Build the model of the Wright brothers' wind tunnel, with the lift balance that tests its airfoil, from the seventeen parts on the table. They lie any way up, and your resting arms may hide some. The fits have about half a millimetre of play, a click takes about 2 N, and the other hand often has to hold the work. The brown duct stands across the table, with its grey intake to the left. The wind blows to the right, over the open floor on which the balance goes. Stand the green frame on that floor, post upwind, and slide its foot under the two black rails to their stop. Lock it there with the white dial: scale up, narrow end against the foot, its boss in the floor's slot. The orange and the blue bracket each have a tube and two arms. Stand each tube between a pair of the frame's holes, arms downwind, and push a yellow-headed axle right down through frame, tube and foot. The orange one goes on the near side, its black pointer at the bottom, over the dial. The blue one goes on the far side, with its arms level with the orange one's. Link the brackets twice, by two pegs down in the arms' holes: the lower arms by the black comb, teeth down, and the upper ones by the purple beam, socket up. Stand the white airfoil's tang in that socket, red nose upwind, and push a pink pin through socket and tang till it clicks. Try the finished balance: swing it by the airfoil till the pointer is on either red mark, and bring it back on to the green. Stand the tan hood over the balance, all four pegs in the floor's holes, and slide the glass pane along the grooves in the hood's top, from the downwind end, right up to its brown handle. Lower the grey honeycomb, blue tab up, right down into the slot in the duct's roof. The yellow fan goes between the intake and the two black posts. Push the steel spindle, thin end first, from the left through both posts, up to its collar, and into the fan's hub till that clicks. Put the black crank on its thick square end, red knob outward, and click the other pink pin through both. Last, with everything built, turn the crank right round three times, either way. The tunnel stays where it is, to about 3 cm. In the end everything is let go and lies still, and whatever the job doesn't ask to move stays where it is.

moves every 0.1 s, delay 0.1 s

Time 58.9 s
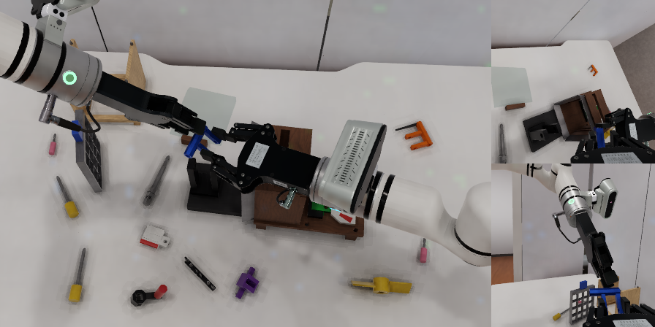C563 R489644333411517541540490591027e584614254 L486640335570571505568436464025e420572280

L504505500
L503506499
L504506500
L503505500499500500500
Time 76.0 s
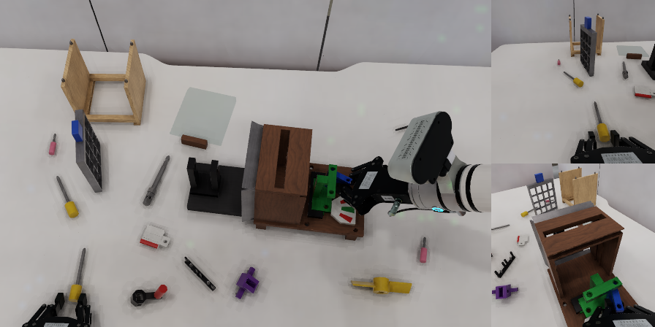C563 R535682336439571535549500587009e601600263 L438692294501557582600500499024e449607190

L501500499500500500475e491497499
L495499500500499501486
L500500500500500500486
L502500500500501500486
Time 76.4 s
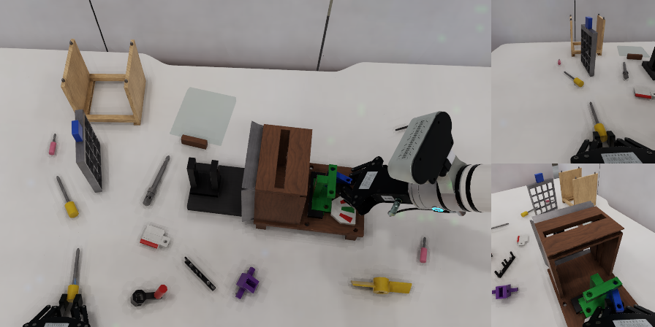C563 R535682336439571535549500587009e601600263 L438692294501558582600499499014e448607190

hold
hold
hold
hold
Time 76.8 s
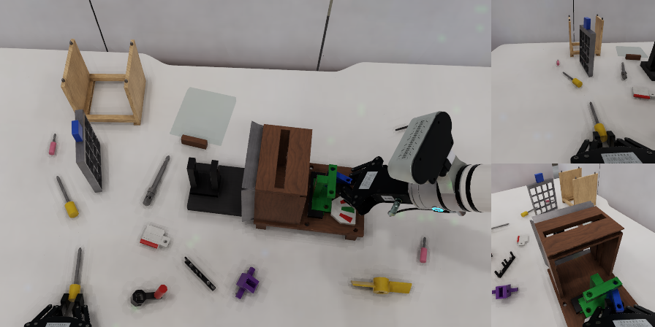C563 R535682336439571535549500587009e601600263 L438692294501558582600499499014e448606190

hold
hold
hold
L501490498500502500490
L502481496500505501490
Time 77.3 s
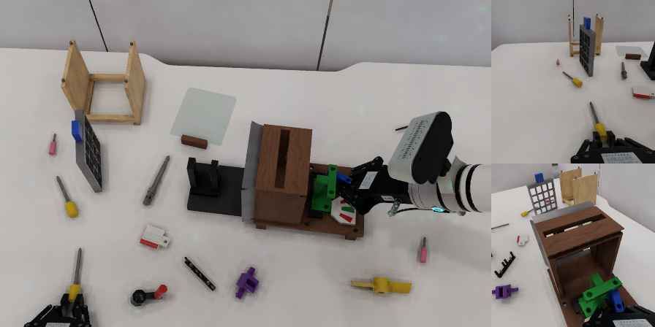C563 R535682336439571535549500587009e601600263 L440690294503557582600499498014e444605189

L502480497499512503490
L505483499498517503490
L507482504500519504490
L509482504501520504490
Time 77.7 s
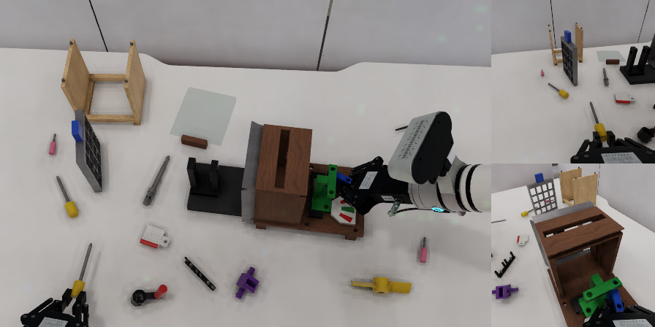C563 R535682336439571535549500587009e601600263 L442682294517559579597502477014e430598189

L512483504502520504490
L512483505503520504490
L514484506503519504490
L513484506504519504490
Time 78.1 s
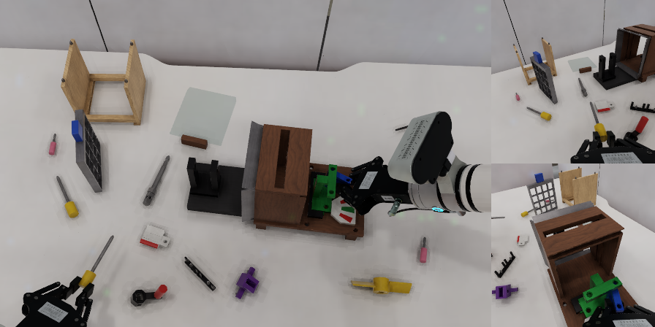C563 R535682336439571535549500587009e601600263 L447676296536558573587508452014e416593195

L515484506505519504490
L515485506506518505490
L516485507507518505490
L516486507507518505490
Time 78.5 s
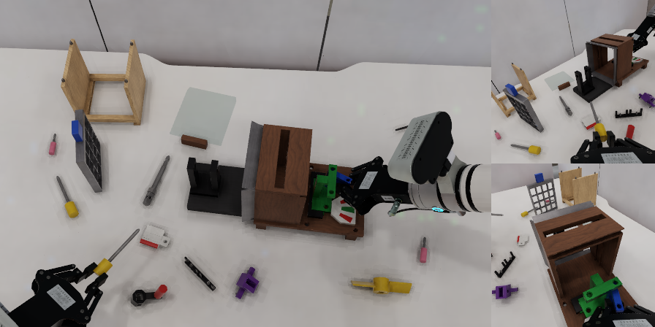C563 R535682336439571535549500587009e601600263 L454669299551555566570518431014e409591203

L517486508507517505490
L518486508508517505490
L518486508509517505490
L518487508509516505490
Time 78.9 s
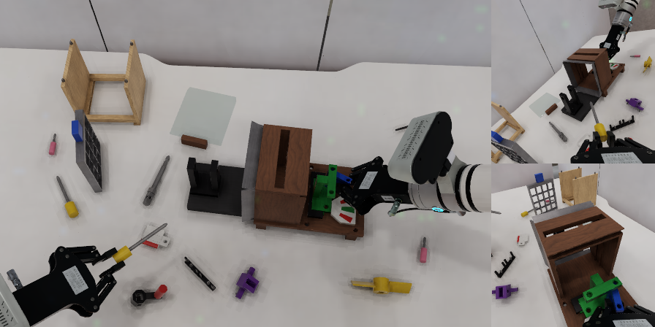C563 R535682336439571535549500587009e601600263 L461664302562552558550531419014e405590210

L519487508510515506490
L519487508511515506490
L520486508511515506490
L520487509511515506490
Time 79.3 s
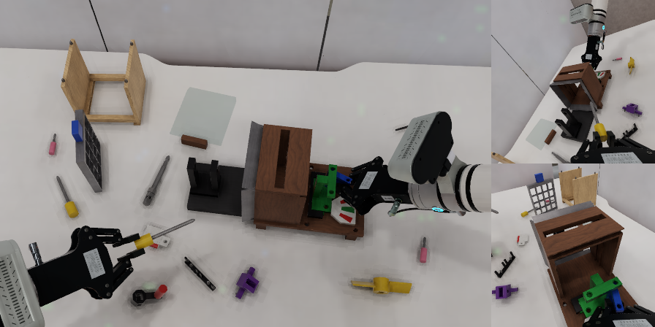C563 R535682336439571535549500587009e601600263 L469659305569551552528547416014e403591217

L521488509512514506490e501505517
L521489509512513506490e502505516
L523488508512513507490
L523488508512513507490
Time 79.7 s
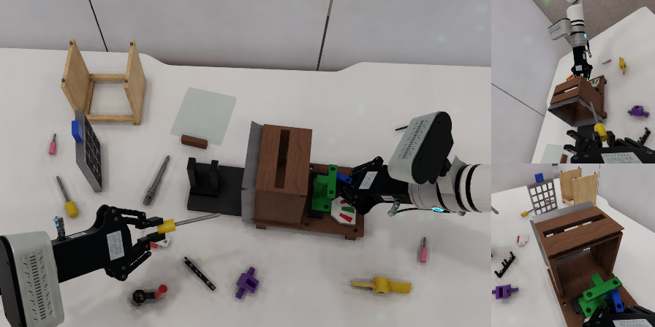C563 R535682336439571535549500587009e601600263 L477655309573550546506562422014e403591225

L521489510513513508490
L521489510513512509490
L522489510514512509490
L521489510514511509490
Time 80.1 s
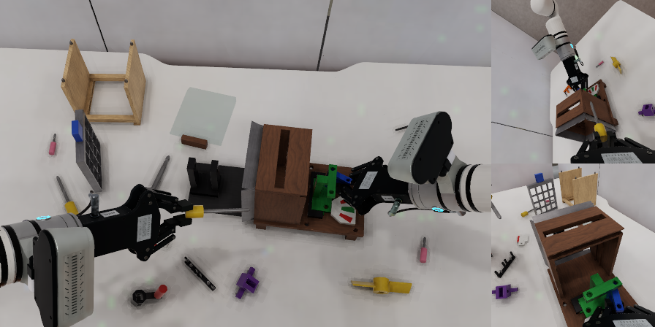C563 R535682336439571535549500587009e601600263 L486651313575552542484575436014e402590233

L521490510513510509490
L521490511513511510490
L521490512514511511490
L521489512514510511490
